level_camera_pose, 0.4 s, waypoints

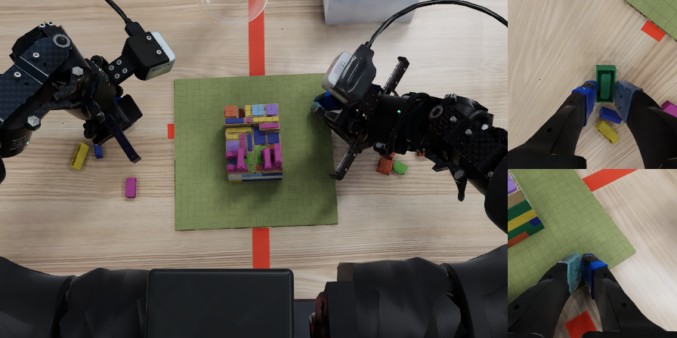R 66 836 334, -68 62 40, 51 0 86, 0. L -171 822 315, 14 98 11, 56 1 -83, 16. Camera 849, -1 96 29, 100 1 0
R516709334432562540551500586000 L457706329514598511556501417016

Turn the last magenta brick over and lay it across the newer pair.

R516709334432561541551500586000 L455708327514598511562500422000
